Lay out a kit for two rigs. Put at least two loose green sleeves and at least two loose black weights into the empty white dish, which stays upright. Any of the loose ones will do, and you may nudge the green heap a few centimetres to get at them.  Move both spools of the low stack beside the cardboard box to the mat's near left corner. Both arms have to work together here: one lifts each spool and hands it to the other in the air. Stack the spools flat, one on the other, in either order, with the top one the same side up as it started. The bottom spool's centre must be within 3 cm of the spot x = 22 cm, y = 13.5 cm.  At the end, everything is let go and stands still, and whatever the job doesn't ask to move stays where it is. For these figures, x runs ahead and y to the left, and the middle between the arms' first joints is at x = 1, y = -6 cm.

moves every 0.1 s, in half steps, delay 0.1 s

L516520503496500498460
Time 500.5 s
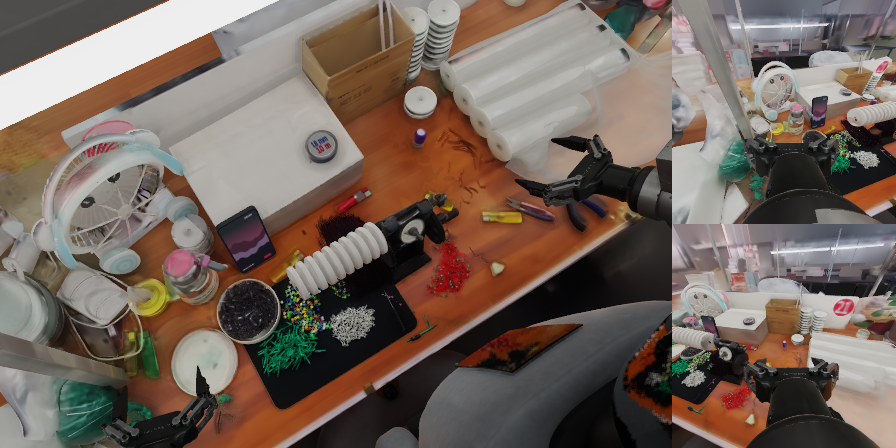C569 R579705359439556556569503572102e652667230 L435703270475555579596502529102e514657142

L529542508490498497460
L559572517479498490460e464494493
L579592522469496486460e440508499
L598594526459498483460
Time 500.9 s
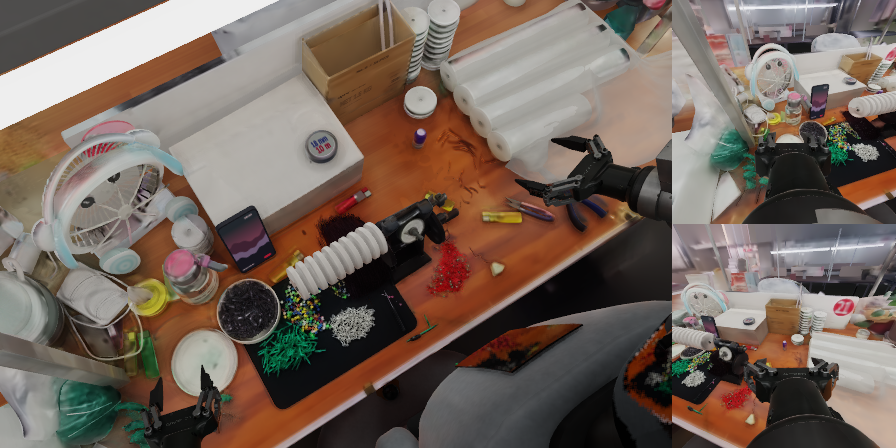C569 R579705359439556556569503572102e652667230 L444718272475569568595501532050e503656142

L604588530457498483462
L625600516443498482478e149460604
L650616503431498479490e190532679
L664614486423498480500e250580728
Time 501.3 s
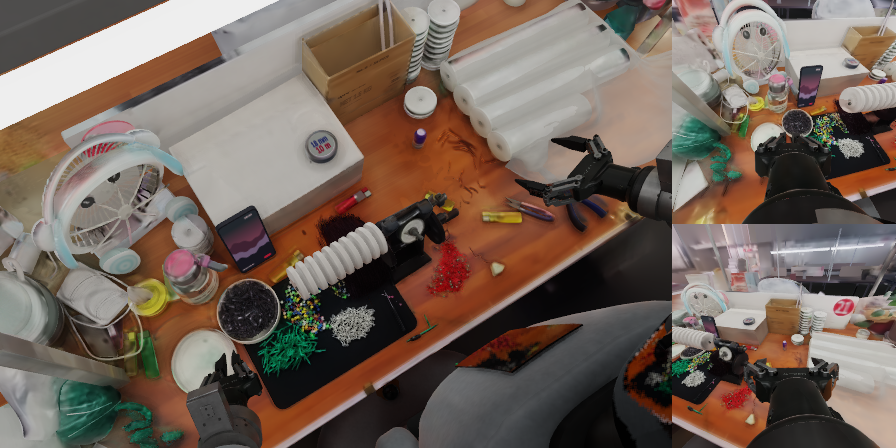C569 R579705359439556556569503572102e652667230 L458726281481578559593495536014e473654147

L667610469419502484500e343628743
L649594461428506493500e421630715
L640570473444510498500e440602704
L607540492470510502500e448554660
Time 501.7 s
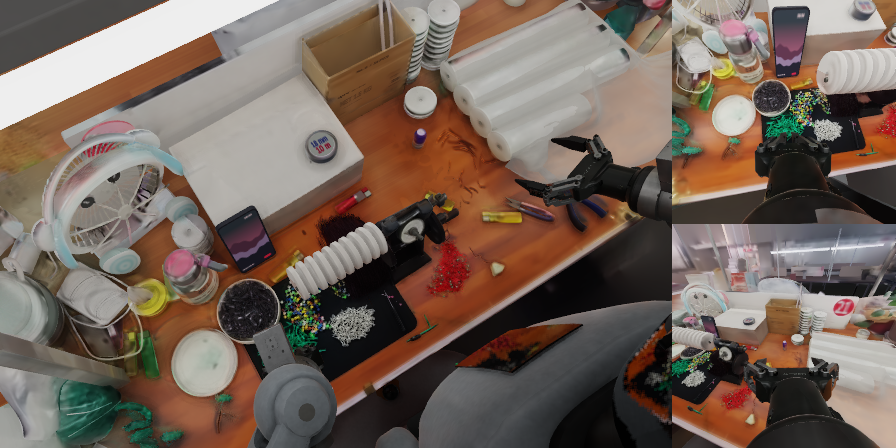C569 R579705359439556556569503572102e652667230 L487743281491596526591497540013e450671178

L564522501490508503500e454510607
L524512500
L504504500
hold
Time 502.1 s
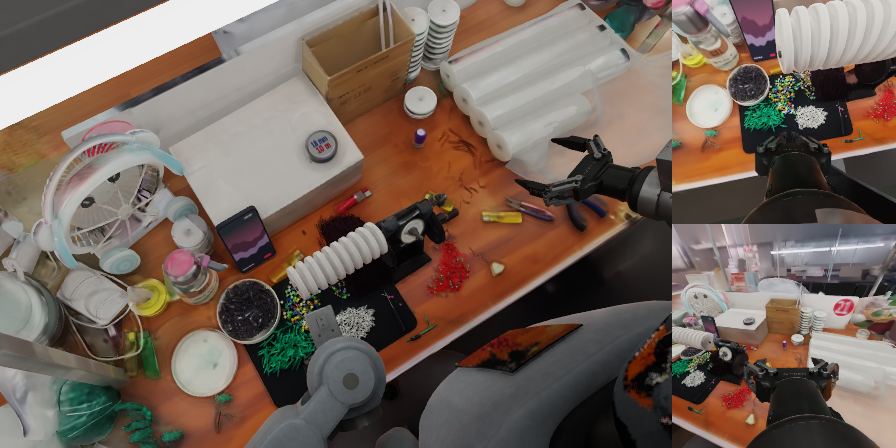C569 R579705359439556556569503572102e652667230 L495745281491597522593500537013e444676195

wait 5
L492508519
L483514541
L483522543e483498545
L486526531e477488542
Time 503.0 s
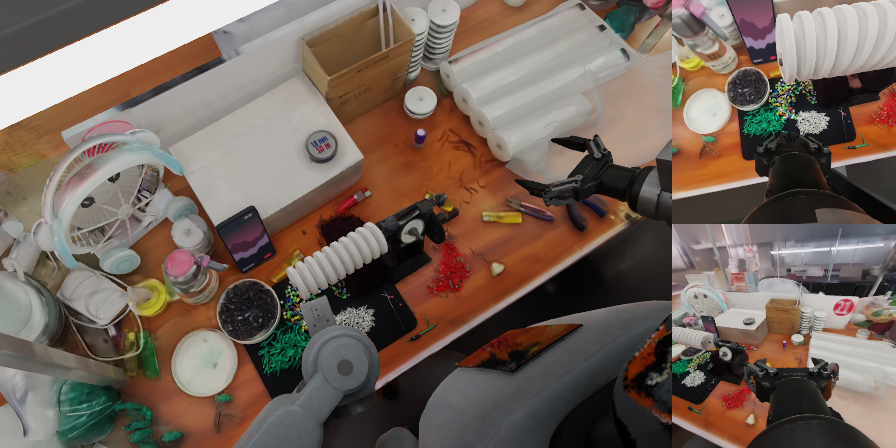C569 R579705359439556556569503572102e652667230 L493748286491597522593500537013e443676198

L484518505
L481506491
L481500489e469466506
L485498489e465460509
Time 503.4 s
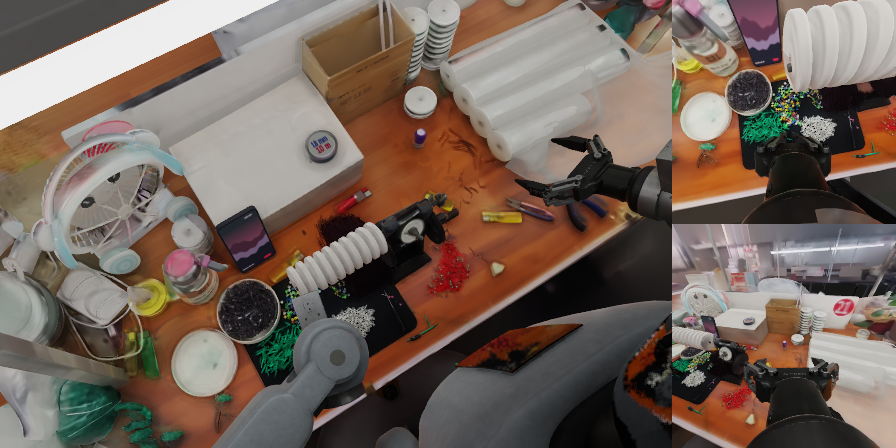C569 R579705359439556556569503572102e652667230 L490751287491597522593500537013e438671200

L481498489
L483498487
L483498489
L483498489e478468502
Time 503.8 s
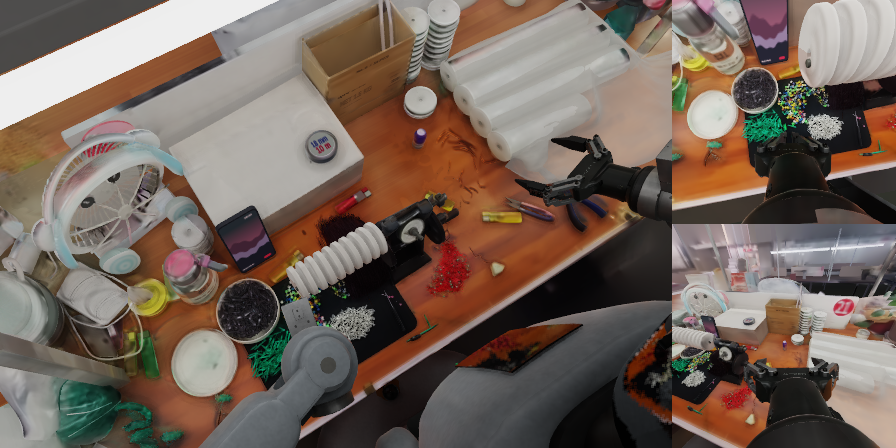C569 R579705359439556556569503572102e652667230 L486751284491597522593500537013e433665200

L507486485e483478511
L530476478
L544474475
L538478473
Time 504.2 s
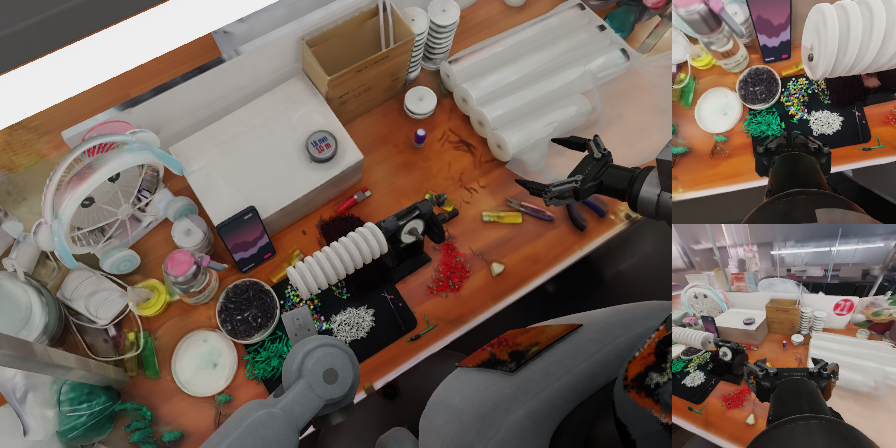C569 R579705359439556556569503572102e652667230 L488747280490597522593501538013e431662200

L521486484
L512494495e497498510
Le495498512
hold
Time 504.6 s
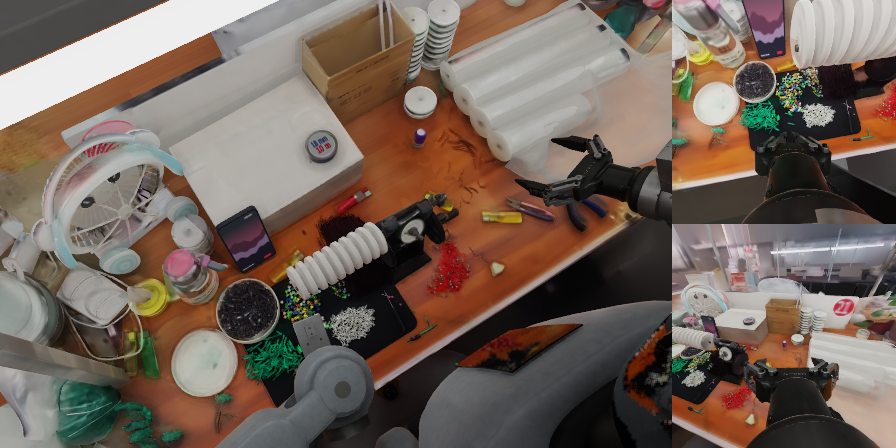C569 R579705359439556556569503572102e652667230 L491746278491597522593501537013e431662200

hold
hold
L496500504504528496500
L491500509510558495500
L482502505512568495500
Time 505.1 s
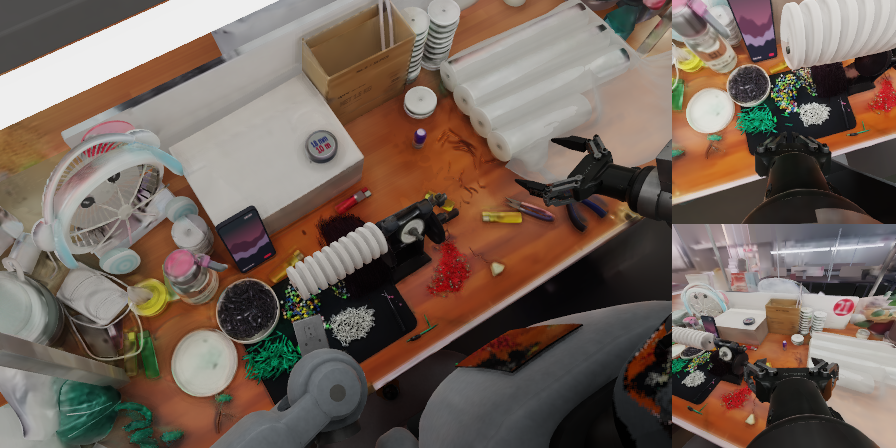C569 R579705359439556556569503572102e652667230 L491746280498596528599497517013e428655197

L490502501513568493500
L484506501512568495500
L486508501510568495500e471416508
L482508499510568495500
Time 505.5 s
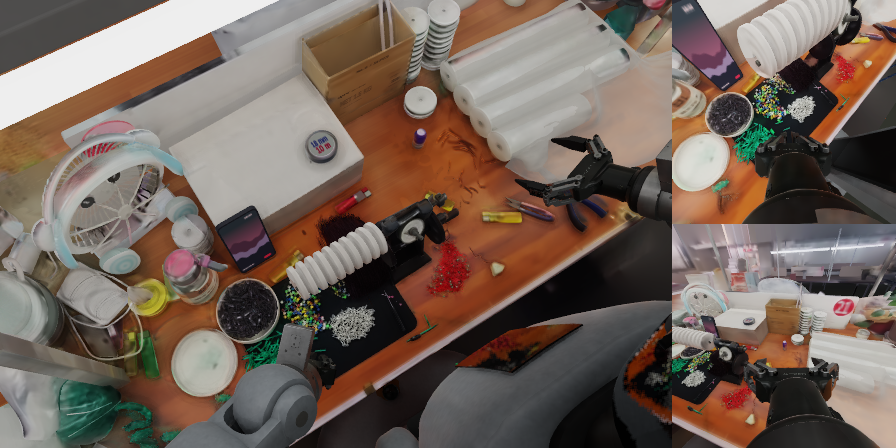C569 R579705359439556556569503572102e652667230 L492745282521592533593492465013e423639193

L480508500510568495500
L482510501512568495500
L481510507512568495500
L482512505513568493500
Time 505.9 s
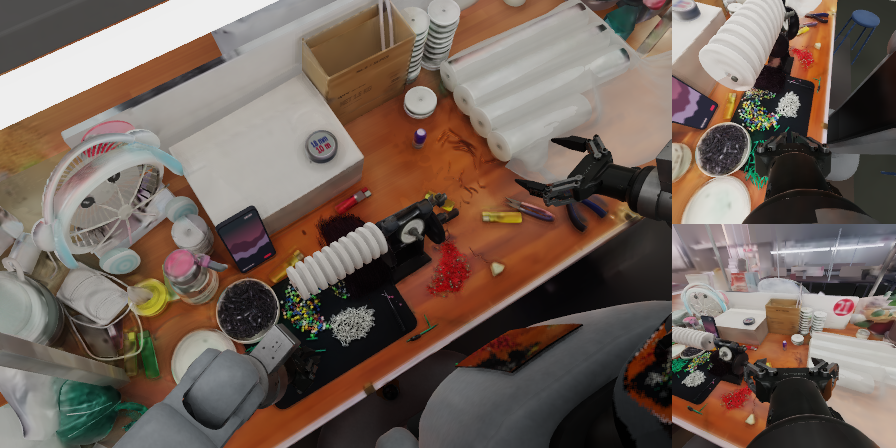C569 R579705359439556556569503572102e652667230 L492746281539588527567493426013e421633195

L481510511515568493500
L479514508512564495500
L481514511512562495500
L485512509506536498500e500522528
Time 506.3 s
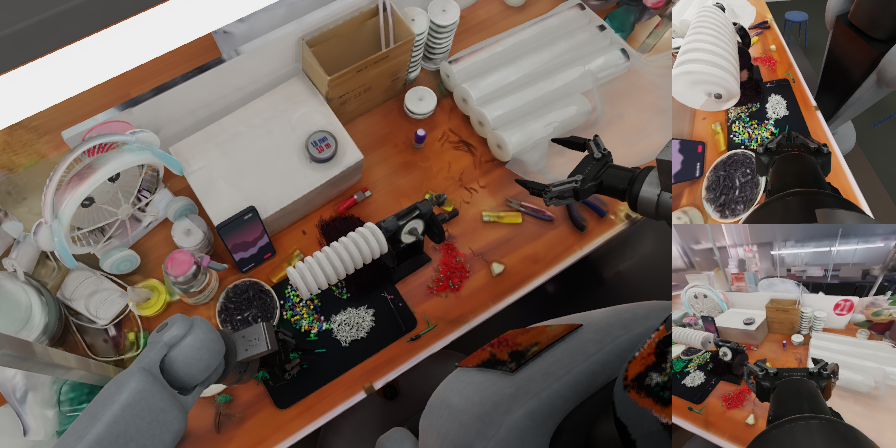C569 R579705359439556556569503572102e652667230 L490747282555583510517500401013e419635202

L488508505500508500500e502514506
hold
hold
hold
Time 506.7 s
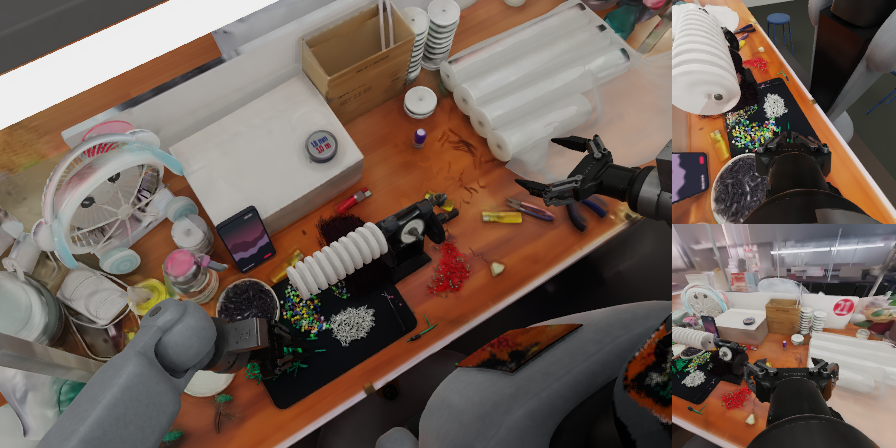C569 R579705359439556556569503572102e652667230 L489748283556583508514501401013e419637205

hold
L516508503
L530516504
L526514502
L512508499
L506504500
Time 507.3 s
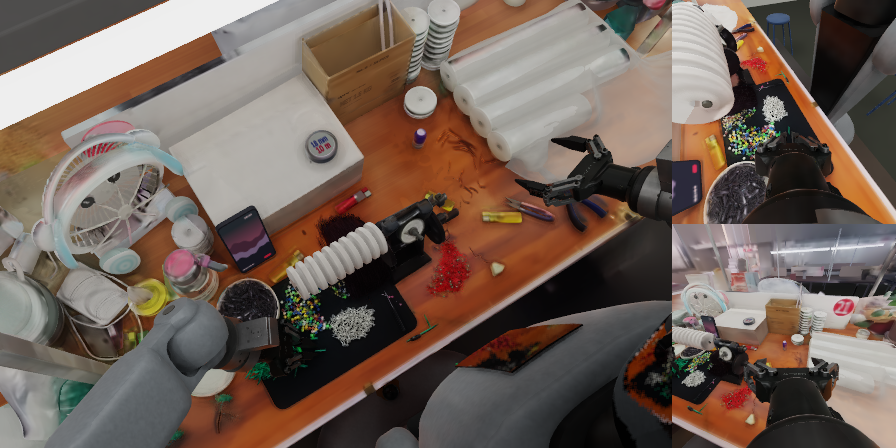C569 R579705359439556556569503572102e652667230 L493750283556583508514500401013e419639207

L506506500
L504506498500500502494
L502506496500500502494
L500506494
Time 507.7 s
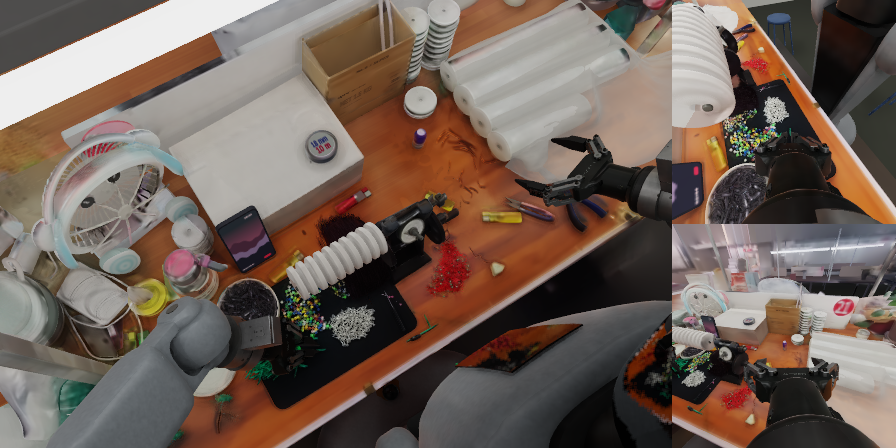C569 R579705359439556556569503572102e652667230 L493750284556583509514501401007e420639208

L500506494
L500498494
L498490494
L492474493
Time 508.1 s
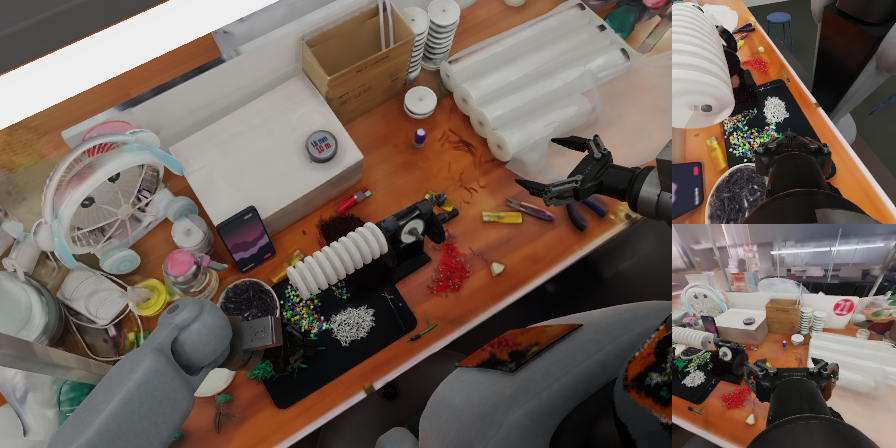C569 R579705359439556556569503572102e652667230 L493750283555583508514500401003e419638207

L484460501
L488470505
L496488506
L502496502
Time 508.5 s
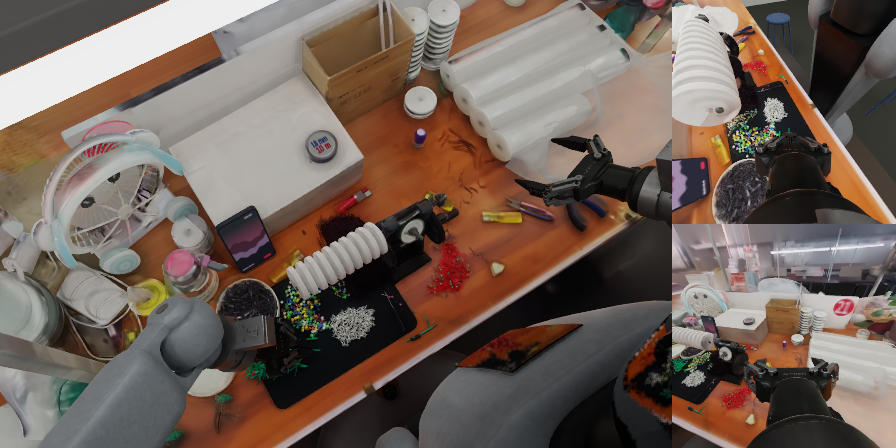C569 R579705359439556556569503572102e652667230 L491745283555583508514501401003e419636204

L500496502
L500496502
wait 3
L478490500498488502500
L456482497496478506500
L422486496491456511500
L406494497489440515500
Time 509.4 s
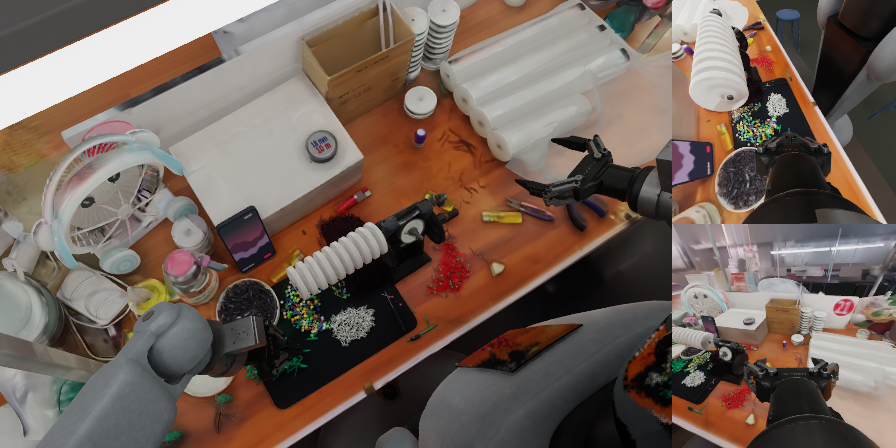C569 R579705359439556556569503572102e652667230 L483743283550585514531498405003e420632198

L400500494487434519500
L412500493487432517500
L414500493487432517500
L408504491485432519500
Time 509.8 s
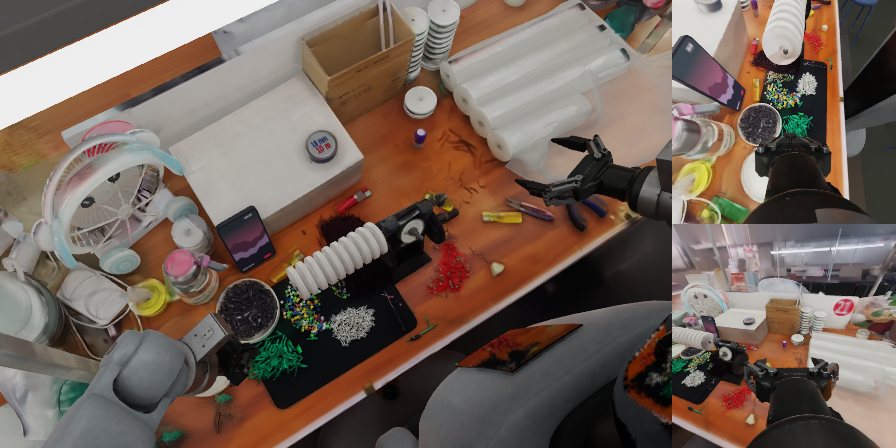C569 R579705359439556556569503572102e652667230 L464743283530592525570496429003e421626190

L416514494487444515500
L426524494491454513500
L442530492493470510500
L458530493493480508500
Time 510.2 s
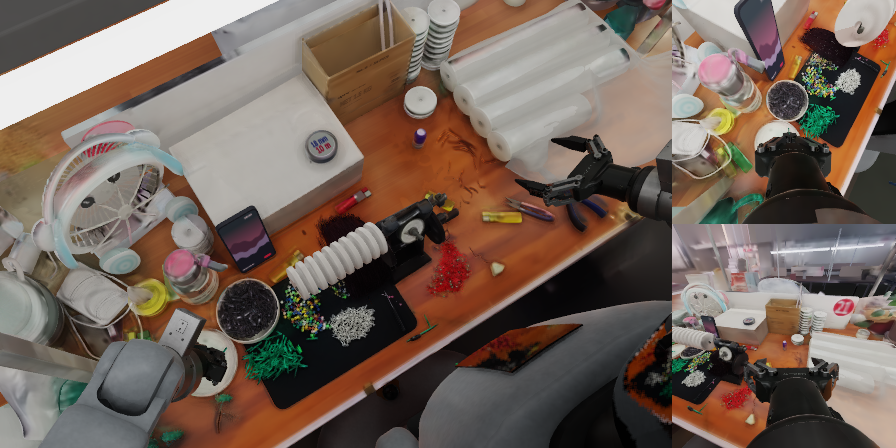C569 R579705359439556556569503572102e652667230 L447746282511596526592500462003e421623189

L476520494496490504510
L492508499500498502510
L496502502500500502507
hold
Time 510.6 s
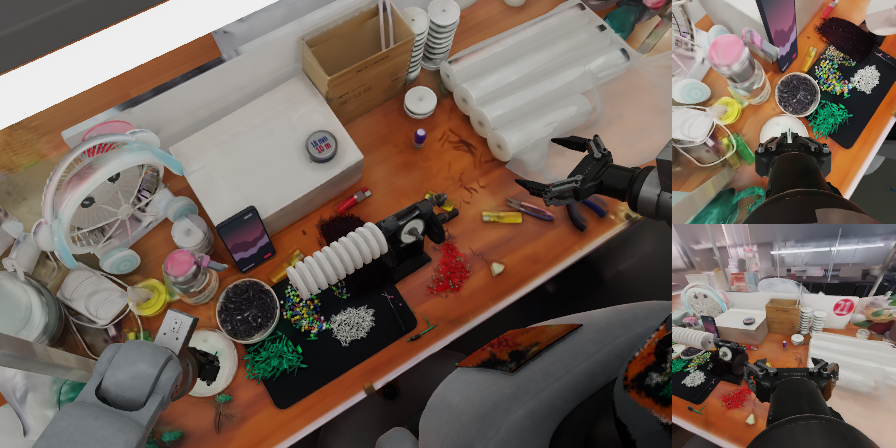C569 R579705359439556556569503572102e652667230 L444749281508597524594501466011e420622192

hold
hold
hold
L518482503502514496500
L533462509507526492500
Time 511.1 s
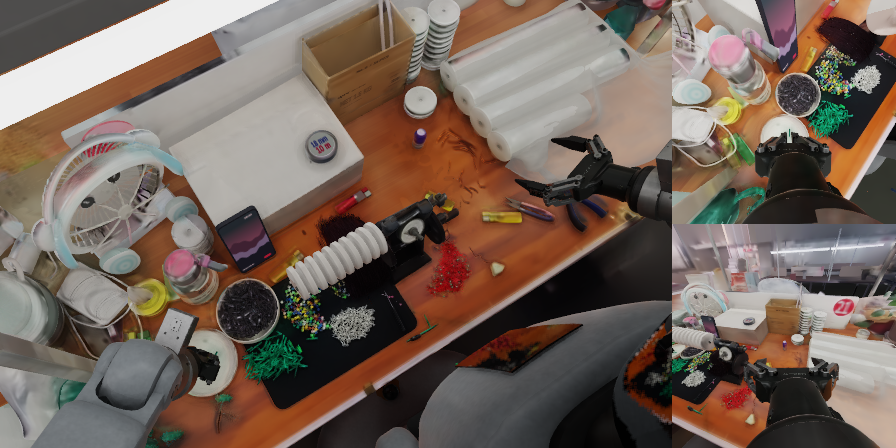C569 R579705359439556556569503572102e652667230 L445748281509597524592500462011e420621192

L567466517513548487500
L597482519517566483500
L605494514516572479500
L597498515516572479500
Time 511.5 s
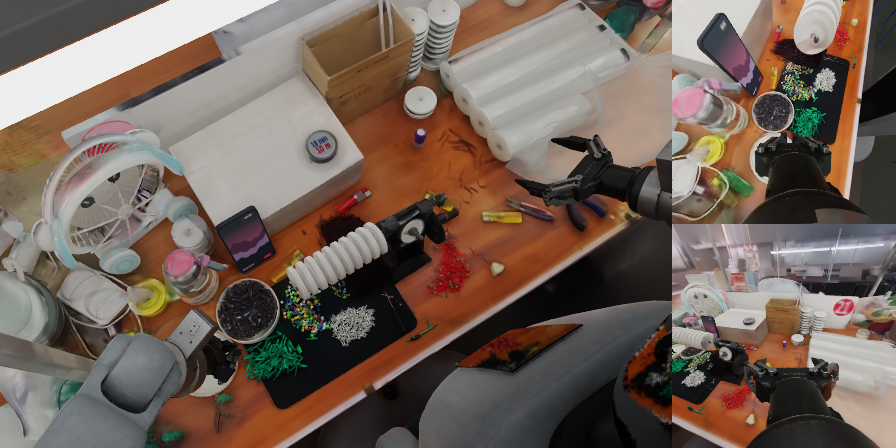C569 R579705359439556556569503572102e652667230 L464743284532591525567497426011e419622195

L585510517515566483500
L585520515515562485500
L562528507509542491500
L536530503502522494500e499530538
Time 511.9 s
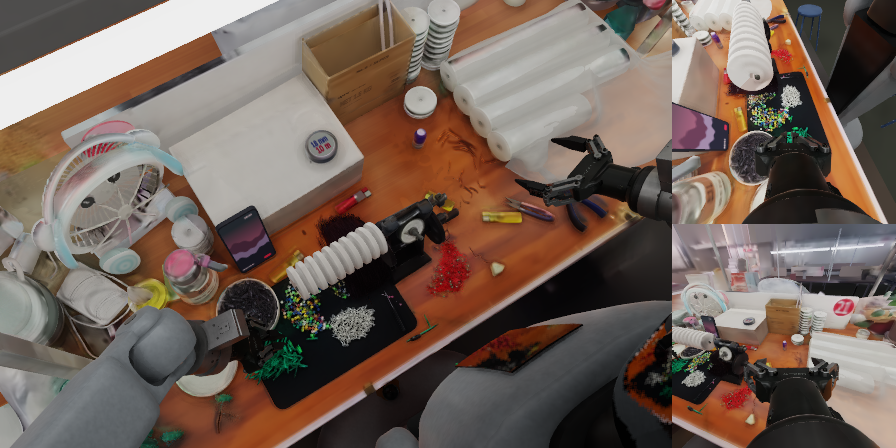C569 R579705359439556556569503572102e652667230 L481745287551585517531501405011e417625206

L514520499500508498500e501522512
L504506502
L498500504
hold
